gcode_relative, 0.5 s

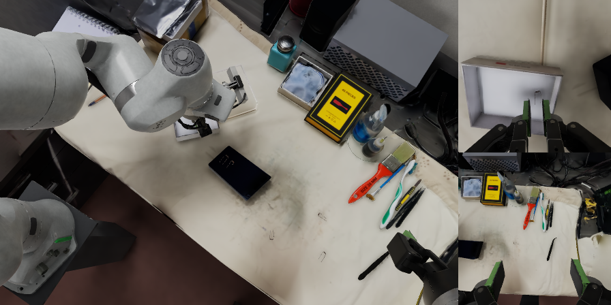R 352 -358 388, 47 0 -88, 1 -100 0, 87. L 414 120 52, 0 0 -100, -58 -82 0, 18. Camera 212 -93 997, 18 11 -98, 52 -85 0

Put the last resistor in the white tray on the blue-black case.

T2 G91 G1 X-0.3 Y-0.2 Z0.0
